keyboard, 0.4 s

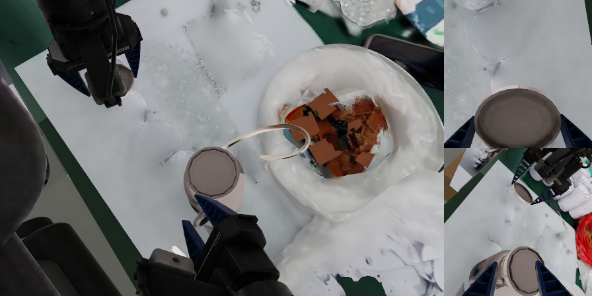R -29 717 147, -41 55 73, 41 -60 69, 34. L -168 855 381, 13 97 -22, -92 3 -40, 70. Camera 950, 0 95 30, 100 0 0

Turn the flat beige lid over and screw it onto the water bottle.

R> a3 r17 w17 i8 q3 z42 L> d7 r53 s8 k13 q2 l8 x41
